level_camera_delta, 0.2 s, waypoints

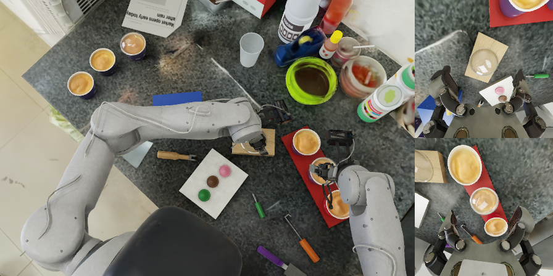R 367 1038 190, 1 93 38, 100 0 -3, 119. L 158 1083 303, 30 95 11, 36 0 -93, 120. Camera 1174, 0 97 26, 100 0 0

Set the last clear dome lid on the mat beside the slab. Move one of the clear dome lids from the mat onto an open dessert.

R500510501500500500501 L496527500500500501501
